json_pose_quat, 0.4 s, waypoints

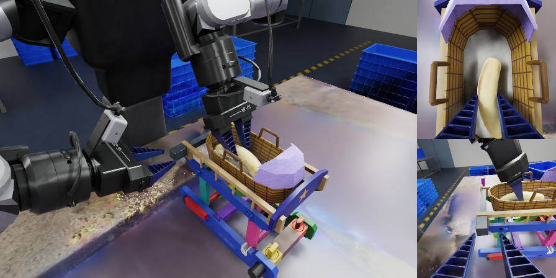R 369 -141 214, -3 97 -24, 100 2 -4, 41. L 456 -9 206, 50 1 -86, 3 -100 1, 30. Camera 720 -321 550, -61 51 -60, 64 77 0
{"right": {"position": [0.369, -0.141, 0.214], "rotation": [0.452, -0.561, -0.554, -0.417], "gripper": 0.041}, "left": {"position": [0.456, -0.009, 0.206], "rotation": [0.000, -0.965, -0.018, -0.261], "gripper": 0.030}}

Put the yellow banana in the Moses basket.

{"left": {"position": [0.455, -0.009, 0.200], "rotation": [0.000, -0.966, -0.018, -0.259], "gripper": 0.000}}
